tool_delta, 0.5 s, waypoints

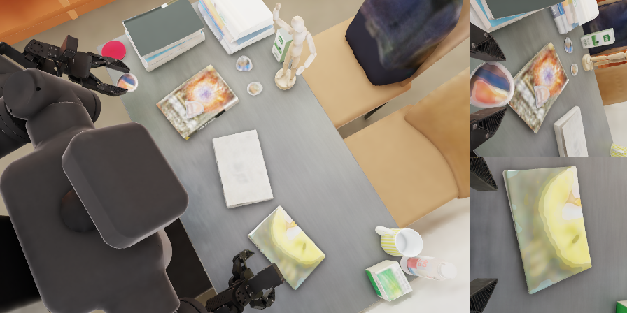R 85 1009 -105, 41 88 23, 50 0 -87, 108. L -333 925 461, 82 57 -2, -3 0 -100, 64. Camera 1057, 0 97 23, 100 0 0

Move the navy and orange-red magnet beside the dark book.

R500500500 L450500534500500500482
